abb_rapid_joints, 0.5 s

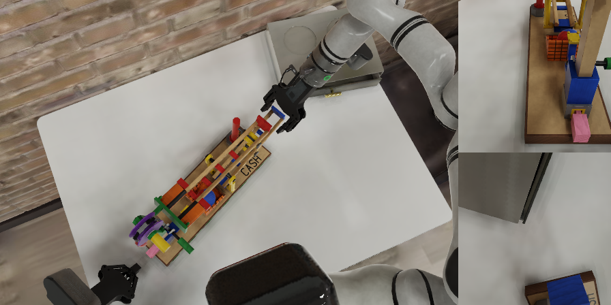R joints 53 81 -123 -36 -73 -83 -102, 379 -190 116, -9 49 -87, -99 -17 0, 52. L joints 19 -103 86 91 99 78 -88, 207 202 42, 28 -66 -70, -91 -41 2, 0. Camera 116 27 990, 25 -11 -96, -39 -92 0
T_ROB_R: MoveAbsJ [53.1,81.1,-122.9,-36.2,-72.5,-83.3,-102.3], vmax, fine, tool0;
T_ROB_R: g_MoveTo 51.7;
T_ROB_L: MoveAbsJ [19.4,-102.5,85.9,90.9,98.8,78.0,-87.8], vmax, fine, tool0;
T_ROB_L: g_MoveTo 0.0;

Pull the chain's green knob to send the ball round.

T_ROB_R: MoveAbsJ [55.8,74.6,-121.1,-33.5,-70.2,-91.0,-103.9], vmax, fine, tool0;
T_ROB_R: g_MoveTo 52.1;
